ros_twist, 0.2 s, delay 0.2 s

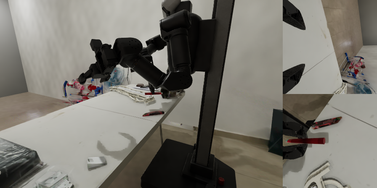R 199 42 125, -26 4 -97, 57 -80 -19, 16. L 380 455 255, 77 -29 -57, -37 -93 -3, 92. Camera -223 1008 421, 45 -85 -28, -88 -47 0

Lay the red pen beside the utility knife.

right_twist: {linear: {x: 0.000, y: 0.000, z: -0.004}, angular: {x: 0.01, y: 0.01, z: 0.00}}
right_gripper: {position: 0.000}
left_twist: {linear: {x: 0.000, y: 0.000, z: 0.000}, angular: {x: 0.00, y: 0.00, z: 0.00}}
left_gripper: {position: 0.092}
